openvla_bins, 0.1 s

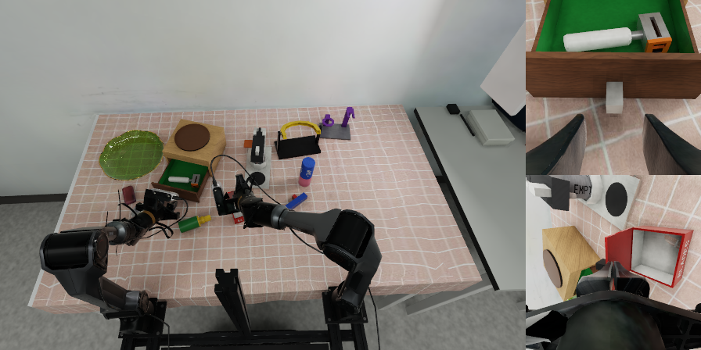R -72 57 954, -21 -17 96, 21 95 22, 0. L -325 97 1009, 19 -26 95, 97 21 -14, 39. Camera 950, 0 -55 -83

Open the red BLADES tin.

127 125 130 132 127 129 0 128 128 128 128 128 128 99
